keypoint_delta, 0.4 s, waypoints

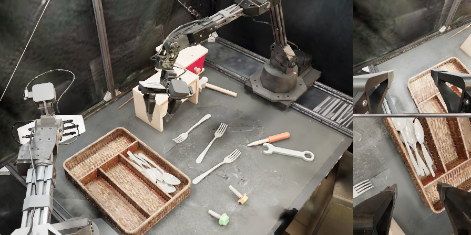R -55 757 787, -17 89 -42, -88 -33 -34, 49. L -322 697 675, -23 65 72, 95 0 30, 60. Camera 917, 0 69 72, 100 0 0

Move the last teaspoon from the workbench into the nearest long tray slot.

R481483700554438413531462440 L500500500
